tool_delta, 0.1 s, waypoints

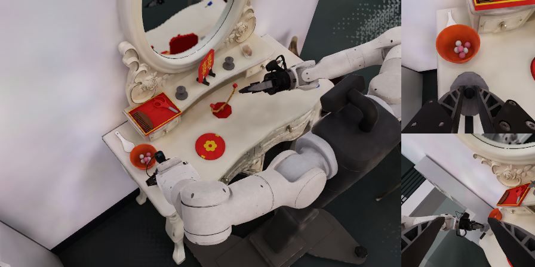R 164 946 759, -93 -9 -35, -28 80 53, 74. L -143 1140 526, -24 86 44, 87 -1 49, 16. Camera 1357, 0 85 52, 100 0 0

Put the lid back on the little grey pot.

R500500500500500500501 L501499505500500500484
